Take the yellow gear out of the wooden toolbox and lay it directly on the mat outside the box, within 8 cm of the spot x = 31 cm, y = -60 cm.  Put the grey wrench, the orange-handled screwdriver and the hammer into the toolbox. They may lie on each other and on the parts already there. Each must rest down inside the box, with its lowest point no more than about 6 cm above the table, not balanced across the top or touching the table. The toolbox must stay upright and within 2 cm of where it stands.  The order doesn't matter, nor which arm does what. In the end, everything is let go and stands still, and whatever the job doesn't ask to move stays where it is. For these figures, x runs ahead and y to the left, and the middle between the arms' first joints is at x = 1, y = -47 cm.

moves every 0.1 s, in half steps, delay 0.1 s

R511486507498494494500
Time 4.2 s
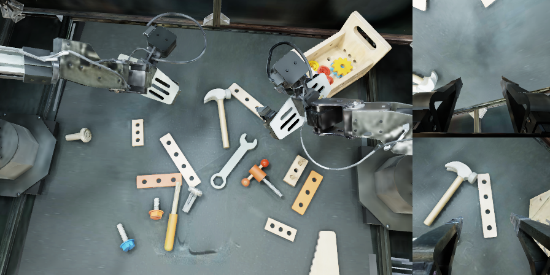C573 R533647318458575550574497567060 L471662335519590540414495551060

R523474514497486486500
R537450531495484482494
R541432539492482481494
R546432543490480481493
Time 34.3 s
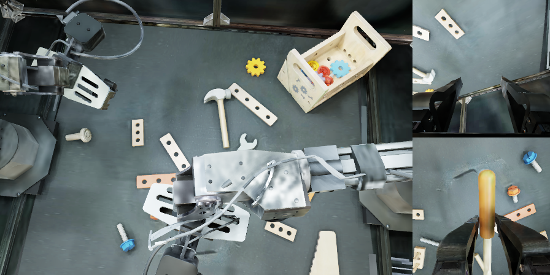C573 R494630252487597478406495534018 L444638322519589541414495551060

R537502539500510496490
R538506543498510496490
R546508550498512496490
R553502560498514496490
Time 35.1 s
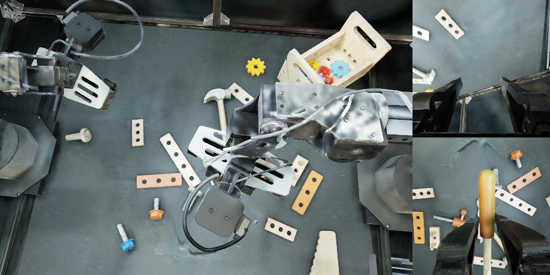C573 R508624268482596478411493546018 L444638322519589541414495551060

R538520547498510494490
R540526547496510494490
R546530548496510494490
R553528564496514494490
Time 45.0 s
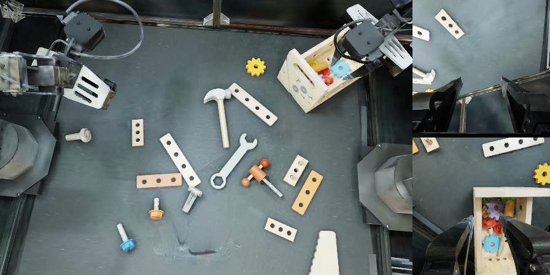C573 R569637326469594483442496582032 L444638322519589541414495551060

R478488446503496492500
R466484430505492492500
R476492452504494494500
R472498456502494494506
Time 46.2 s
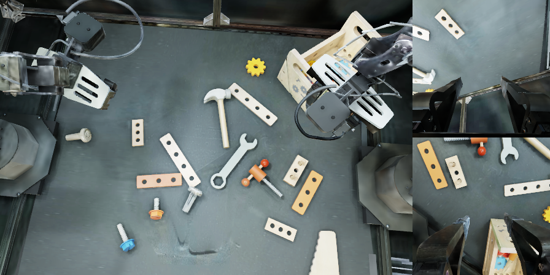C573 R552634298483598489432497574044 L444638322519589541414495551060

R442514475507496493500
R427518462507492493500
R446512474506494496500
R446520482506494496500
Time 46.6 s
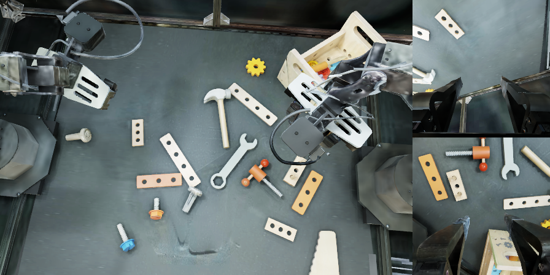C573 R543637292487599492430497571044 L444638322519589541414495551060

R439530485506494494500
R424538476507492491500
R445524484506494496500
R447530490506494496500
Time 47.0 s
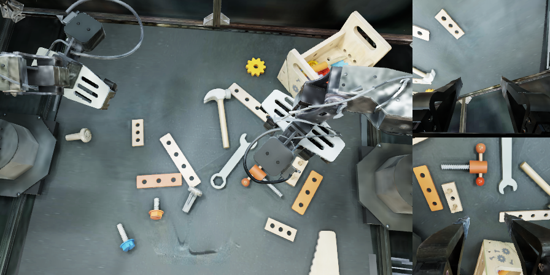C573 R535642288492600494426498568044 L444638322519589541414495551060

R440542497506496494500
R427552496506494494500
R447536494504494496500
R450536498504496498500
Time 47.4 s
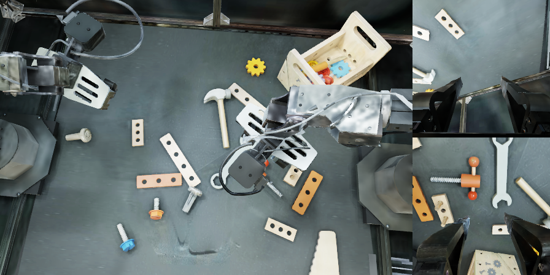C573 R527649287497600497424500565044 L444638322519589541414495551060

R448536500506498496500
R448540498506496496500
R454534498504496498500
R464524501
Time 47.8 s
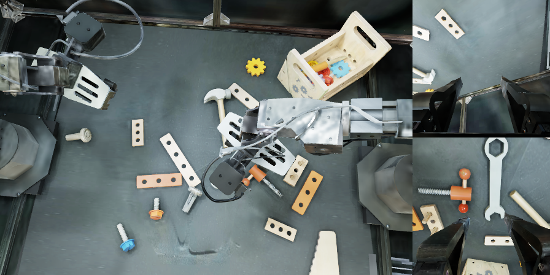C573 R520656286500600499422501563044 L444638322519589541414495551060

R470520502502500500500
R474520502
R476518500502500502500
R478518500
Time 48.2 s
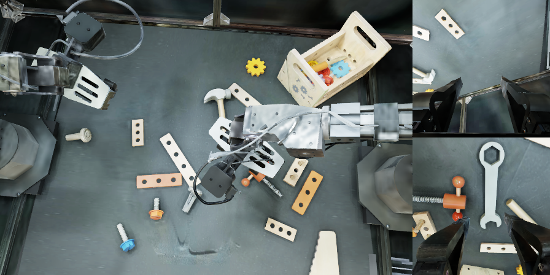C573 R517660286501600499422502562044 L444638322519589541414495551060

R480516500502498502500
R482516501
R480514502
R482510501
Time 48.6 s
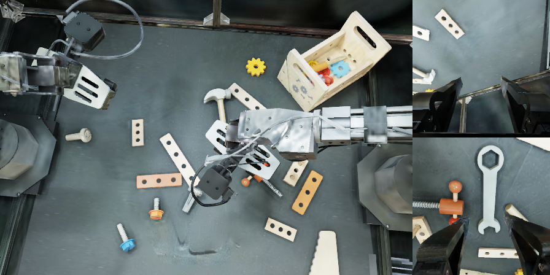C573 R516662286502600500421502562044 L444638322519589541414495551060

R484506501
R486500501
R486500501
R486500501
R486500501
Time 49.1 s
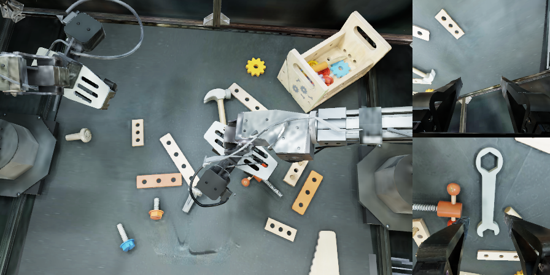C573 R515663286501600500421501561044 L444638322519589541414495551060

R492500501
R496498500
R498500500
R498500500
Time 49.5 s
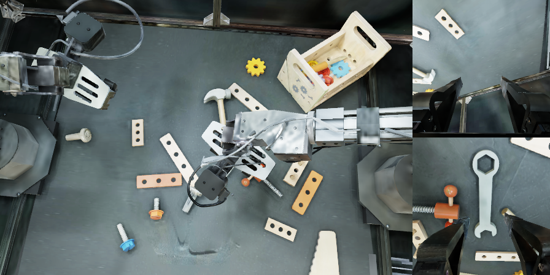C573 R514663286501600500421500561044 L444638322519589541414495551060

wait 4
R502522502502502498500
R504544502
R504558500
R510566499
R510554497
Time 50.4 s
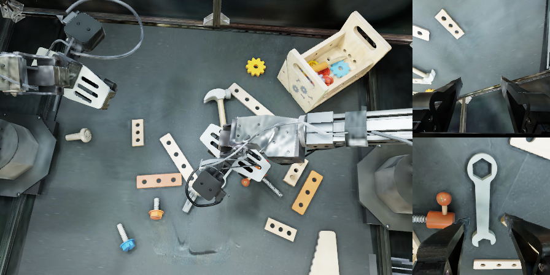C573 R513671287500600501422499562044 L444638322519589541414495551060

R510542497
R512526497
R512516497
R512508499
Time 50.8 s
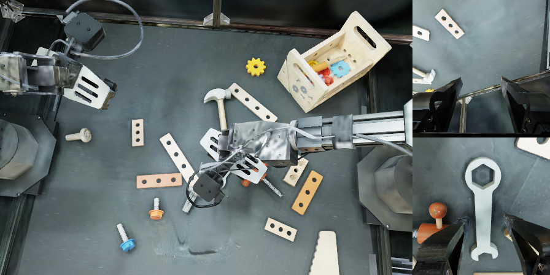C573 R513676287500600501422499562044 L444638322519589541414495551060

R512506497
R512506497
R512506497
R508504499
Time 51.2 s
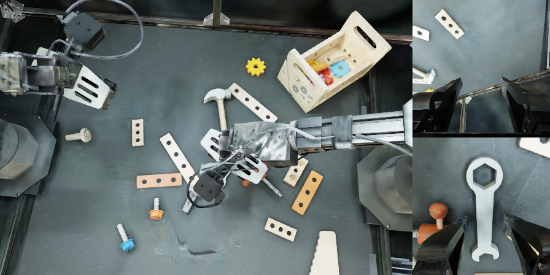C573 R514676286501600501422500562044 L444638322519589541414495551060

R504502500
R504502498500500500465
R504500500500500500465
R502502502500502500478
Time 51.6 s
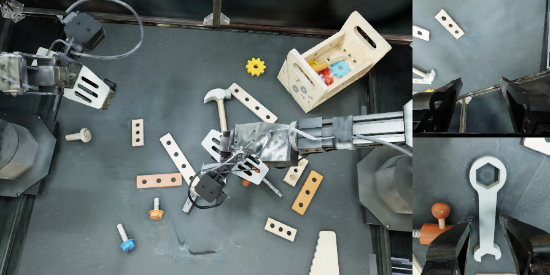C573 R514676286501600501421500562019 L444638322519589541414495551060

R502498502500502500491
R502498502498502500491
R500498502498502500491
R500468502
R502440502
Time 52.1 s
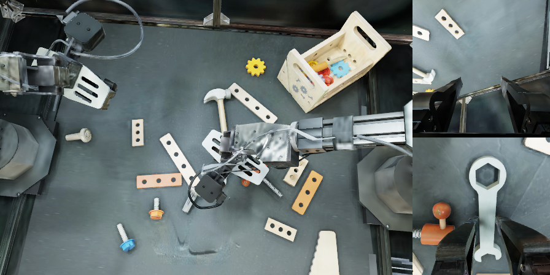C573 R515676286502600501422501562019 L444638322519589541414495551060

R496402502
R488376505
R488378505500500506490
R488390505500500506490
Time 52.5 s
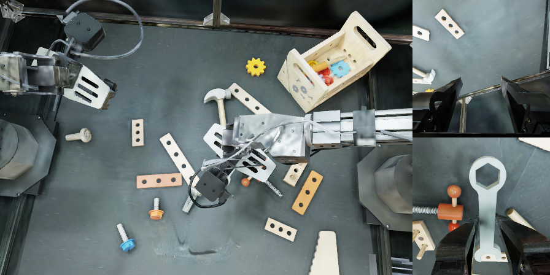C573 R516660286504600500422503562019 L444638322519589541414495551060

R488428505
R488458505500500506490
R490476505
R488478505500500506490
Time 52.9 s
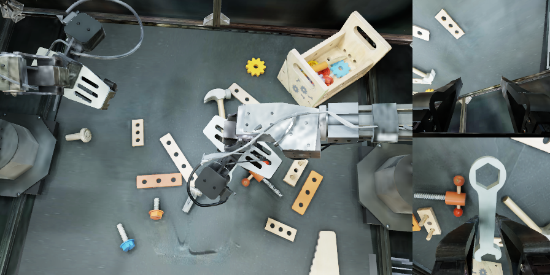C573 R516654286504600500422503562019 L444638322519589541414495551060

R488480505500500506490
R488480505500500506490
R492486505
R494490502
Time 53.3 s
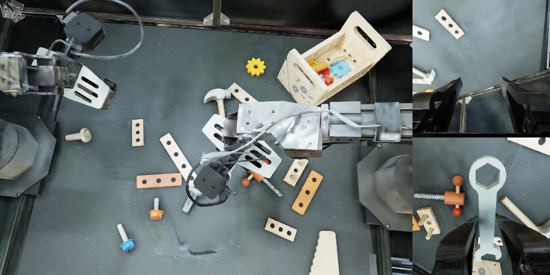C573 R515652286502600501422501562019 L444638322519589541414495551060

R496496502
hold
hold
hold
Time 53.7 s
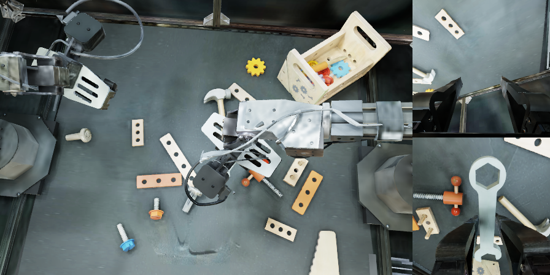C573 R514651286502600501422501562019 L444638322519589541414495551060

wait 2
R517482515500504502490
R532464530498506504490
R558446550496512504490
R575440560494514504490
R577452558494514502490
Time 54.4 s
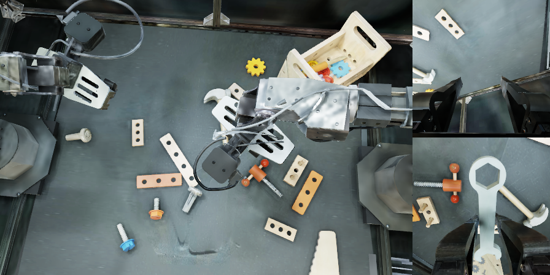C573 R521641294496600499425498566019 L444638322519589541414495551060

R572468552494512502490
R568480547494510500490
R546492526496508498490
R546500528496508498490
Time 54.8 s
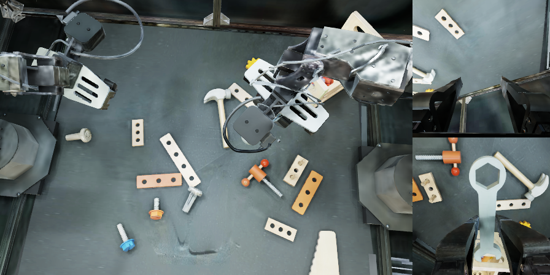C573 R532634304493600498430496572019 L444638322519589541414495551060

R555504534494508500490
R566502549492510501490
R549506536494508498490
R549512530494508498490
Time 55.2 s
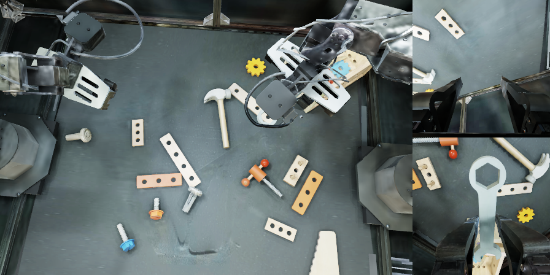C573 R540632312490599496434496575019 L444638322519589541414495551060

R553514532494506498490
R566514547492510501490
R549516534492510499490
R549516532492510499490
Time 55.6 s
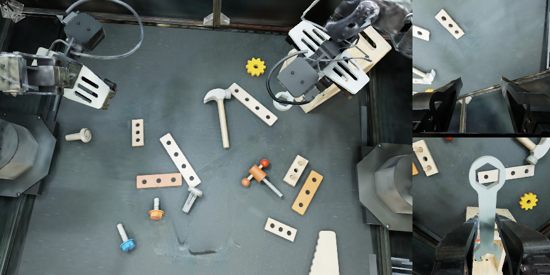C573 R549631319487599495437495578019 L444638322519589541414495551060

R553516532492508499490
R564516545492510501490
R549516532492508499490
R546516528492508499490
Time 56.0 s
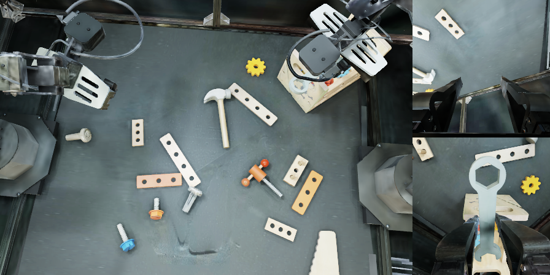C573 R557631327485599494441496581019 L444638322519589541414495551060

R551516532490506501490
R562516545490510501490
R547516532490510499490
R539514531490508499490
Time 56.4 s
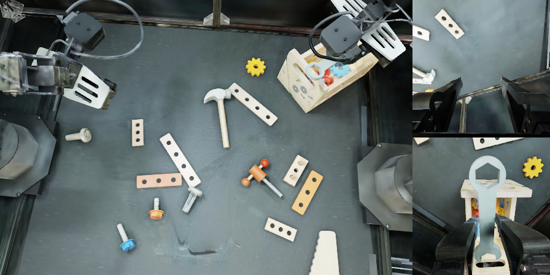C573 R567631334483598493445497583019 L444638322519589541414495551060

R535512531490506501490
R541512537492508501490
R537512531492506501490
R528512524492504501490
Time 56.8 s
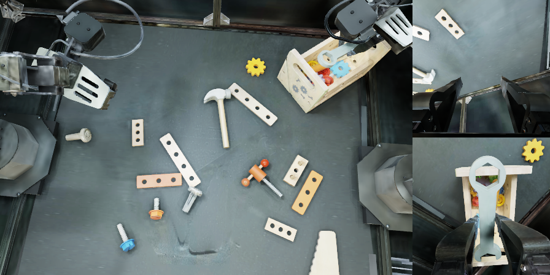C573 R573631339482598491447498585019 L444638322519589541414495551060

R513512513492502501490
R511516509494502500490
R509522509494502500490
R511524509494502498490
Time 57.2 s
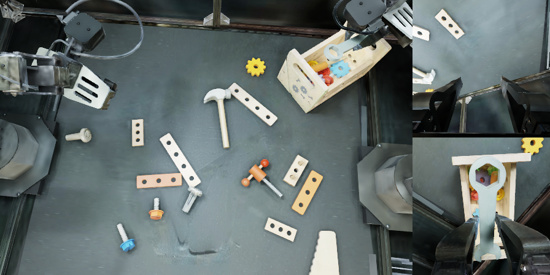C573 R575632341481598490448498585019 L444638322519589541414495551060

R511524509494504498490
R509526507494502498490
R509526507494502500490
R510524505494502500490
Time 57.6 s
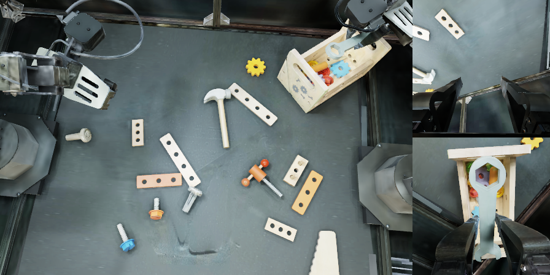C573 R577633344480598490449498586019 L444638322519589541414495551060

R506522502494502498490
R504520496494500498490
R500518494494500498490
R502518494492500499490
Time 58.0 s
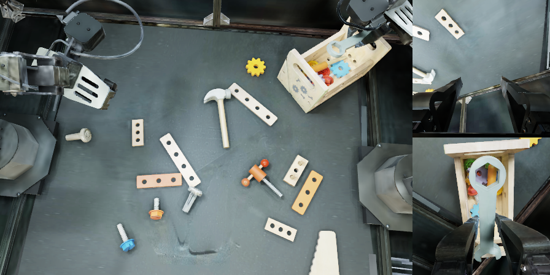C573 R578634345480597491449497586019 L444638322519589541414495551060

R502518494492500499490
R502518494494500498490
R502514494
R502510496
R500506496
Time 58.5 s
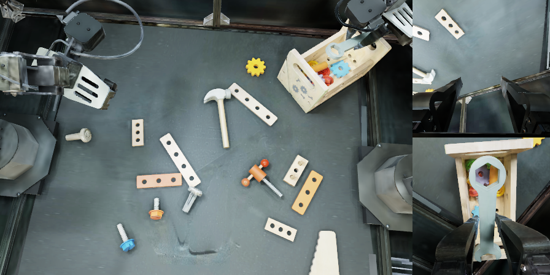C573 R578635344480597489449500586019 L444638322519589541414495551060

hold
hold
hold
hold
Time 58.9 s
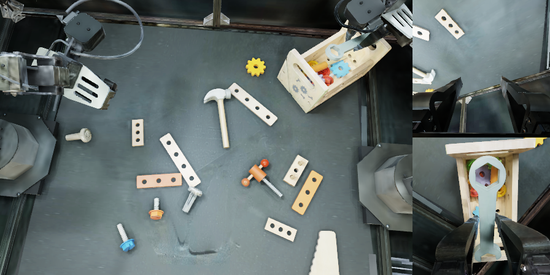C573 R578636344480597488449500586019 L444638322519589541414495551060

R498508500502500498490
R500516498502500496490
R498536498
R498554498
R496568500
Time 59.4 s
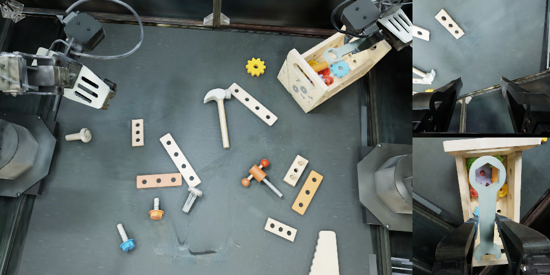C573 R578641344482598489450501587019 L444638322519589541414495551060

R498574500
R496552498
R496544498
R496542498
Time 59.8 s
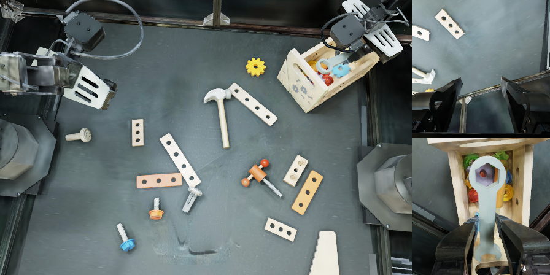C573 R578652344482598489450501587019 L444638322519589541414495551060

R496544498
R496536498
R496528498
R496522498
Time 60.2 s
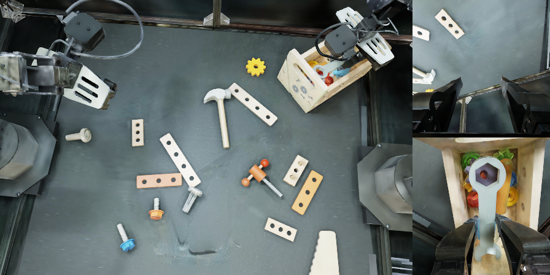C573 R578658344482598489450501587019 L444638322519589541414495551060

R496520496
R496518496
R496518496
R498518496
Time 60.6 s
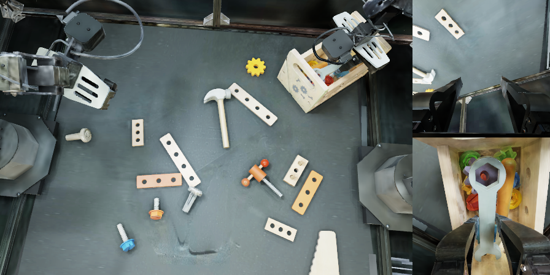C573 R578662344482598489450501587019 L444638322519589541414495551060

R498516498
R498508498
R496504498
R496500498
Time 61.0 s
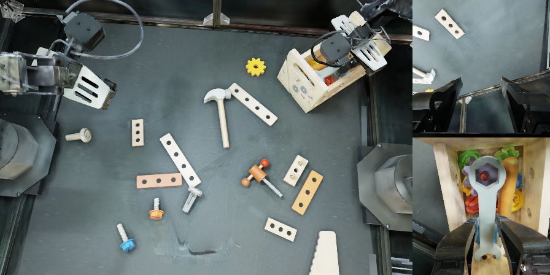C573 R578664344482598489450501587019 L444638322519589541414495551060

R496500498
hold
hold
hold
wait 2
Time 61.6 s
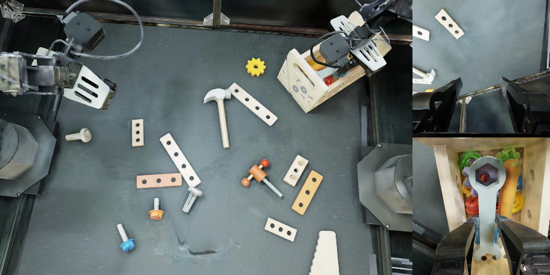C573 R578664344482598489450501586019 L444638322519589541414495551060

hold
hold
R500500498500500500514
R500500498500500500509
R500500500500500500505
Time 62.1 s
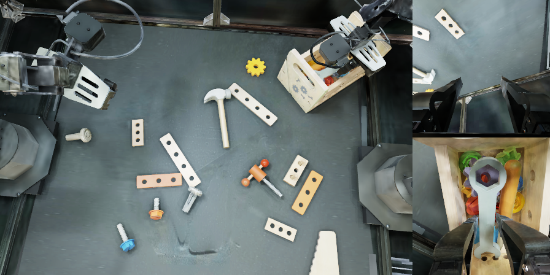C573 R578664344482598489450501586029 L444638322519589541414495551060

hold
hold
hold
R500470502
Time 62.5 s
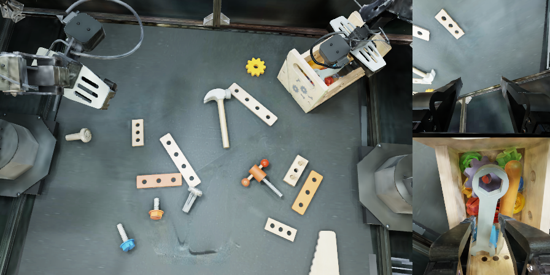C573 R578664344482598489449501586028 L444638322519589541414495551060

R500444502
R490410503504496500500
R482392501506492500500
R453394492510480499500
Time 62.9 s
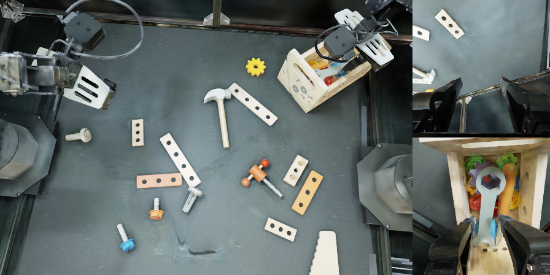C573 R577653342483598488447501585028 L444638322519589541414495551060

R430400483512468497500
R420422480512464497505
R422440480512466497505
R435452485512474499500
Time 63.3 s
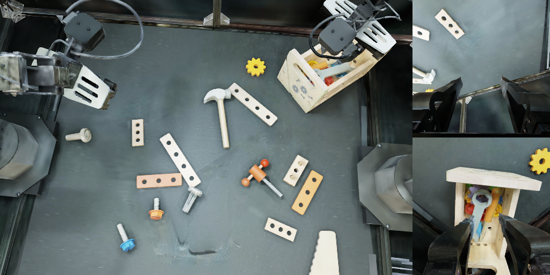C573 R564640338487599489431499572032 L444638322519589541414495551060

R433462485510474499508
R428468484510474499507
R428476484508474499500
R426484484508474497500
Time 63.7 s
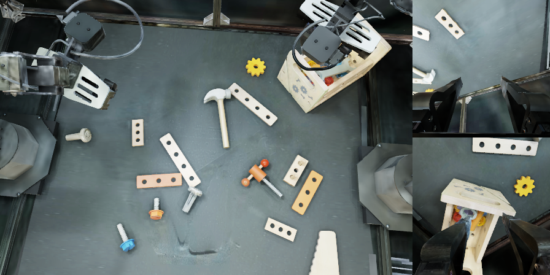C573 R552635334489599492419496559039 L444638322519589541414495551060

R424490484508474497500
R424490482508474497500
R424496482508472497500
R422504482508470497500
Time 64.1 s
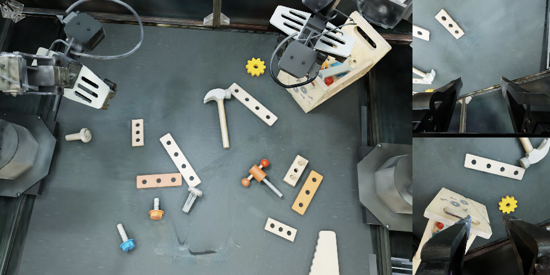C573 R540635330493600494411496545039 L444638322519589541414495551060

R428506484508472499500
R431516485508472499500
R429522486508470499500
R437524489508472499500
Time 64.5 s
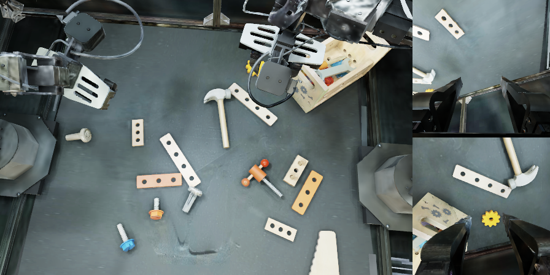C573 R528639326496600495404498527039 L444638322519589541414495551060

R441532489508472499500
R441542491508472499500
R447544490506474500500
R451546492506474500500
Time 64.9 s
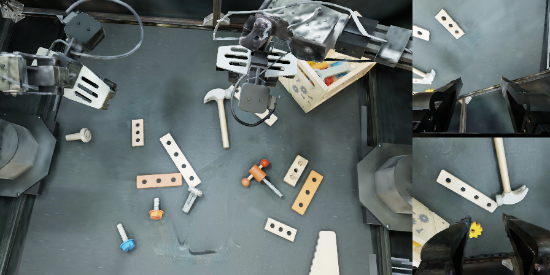C573 R519647322499600497401499510039 L444638322519589541414495551060

R455542494506476500500
R459538495506478500500
R464528497506482500500
R474516502504488502500
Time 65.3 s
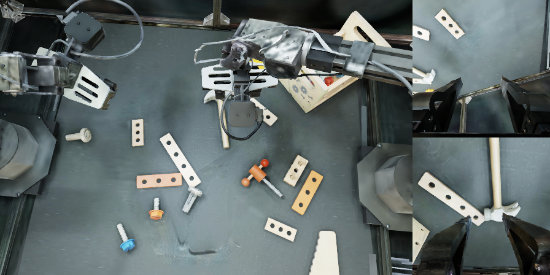C573 R514656320501600499400501496039 L444638322519589541414495551060

R480512504504492502500
R484510505504494502500
R484510503
R484506501
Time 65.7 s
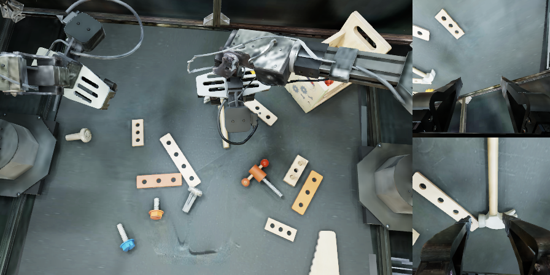C573 R512660320502600500400502493039 L444638322519589541414495551060

R486506503502496504500
R486504505502496504500
R488504503502496504500
R488502503
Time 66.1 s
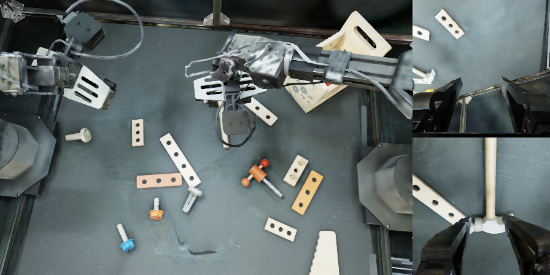C573 R511663320502600500400502491039 L444638322519589541414495551060

R492498503
R494496502
R494494500
R496494500
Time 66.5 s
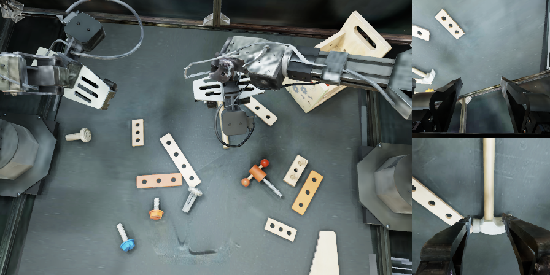C573 R510663320501600501400501490039 L444638322519589541414495551060

R496494500
R496494502
R496494502
R496494502
R496496502
R498496502
R498496502
R498496502
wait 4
R498520500
R494540502
R496560502
